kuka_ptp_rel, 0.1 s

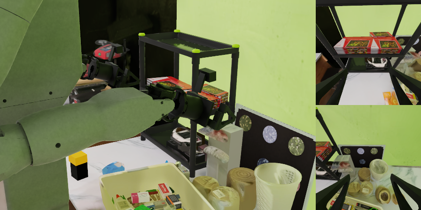R joints 30 -3 -2 125 -5 -26 0, 454 -236 364, 94 1 -35, 1 -100 -2, 89. L joints -31 5 1 -124 4 24 -1, 447 232 350, 94 -3 -35, -4 -100 -1, 89. Camera -230 -984 743, 51 79 -34, 84 -55 0

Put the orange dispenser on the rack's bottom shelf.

L: PTP_REL {A1 -0.71, A2 1.32, A3 -0.94, A4 0.58, A5 0.29, A6 -1.85, A7 -0.87}
